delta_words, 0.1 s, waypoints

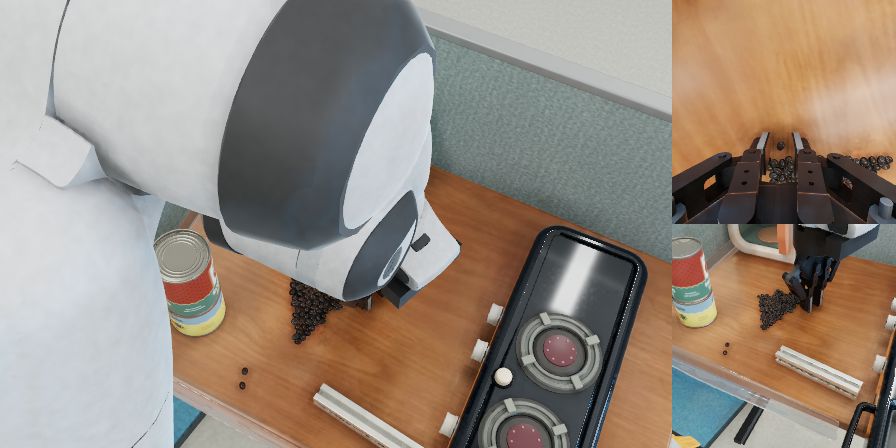R 43 831 425, 0 100 0, -73 0 -68, 20. Camera 851, 0 85 53, 100 0 0

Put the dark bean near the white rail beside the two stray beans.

R right 0 tipaway 0 close 20
